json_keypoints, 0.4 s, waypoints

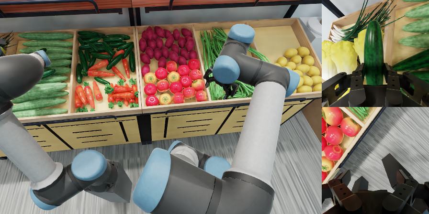R 323 -251 894, -4 0 -100, -66 -75 2, 85. L 516 876 822, 45 62 -65, 35 -79 -51, 34. Camera -171 -18 1539, 53 1 -85, 5 -100 2
{"right": {"points": [327.6, -250.8, 1013.7, 357.8, -211.4, 892.5, 288.8, -290.4, 895.0]}, "left": {"points": [462.1, 801.6, 899.8, 525.1, 854.4, 808.4, 506.2, 896.7, 835.5]}}

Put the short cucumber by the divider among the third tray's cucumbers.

{"left": {"points": [464.8, 795.6, 902.2, 525.0, 855.7, 815.7, 512.4, 883.8, 833.8]}}
